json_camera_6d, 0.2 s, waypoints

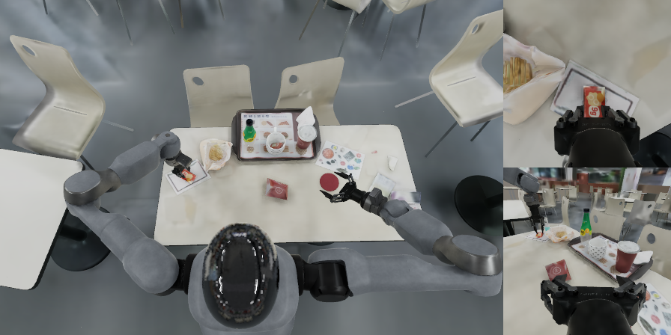R 315 57 1252, -67 -37 64, 65 -71 27, 101. L -308 32 1423, 7 39 92, -51 81 -30, 35. Camera 1363, 1 -36 -93
{"right": {"position": [0.315, 0.057, 1.252], "rotation": [-0.350, -0.603, -0.717, 0.654, -0.705, 0.273], "gripper": 0.101}, "left": {"position": [-0.308, 0.032, 1.423], "rotation": [0.858, 0.445, -0.256, -0.508, 0.806, -0.304], "gripper": 0.035}}

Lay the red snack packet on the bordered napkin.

{"right": {"position": [0.315, 0.056, 1.252], "rotation": [-0.351, -0.604, -0.716, 0.654, -0.705, 0.274], "gripper": 0.102}, "left": {"position": [-0.309, 0.034, 1.426], "rotation": [0.859, 0.444, -0.253, -0.507, 0.806, -0.307], "gripper": 0.029}}
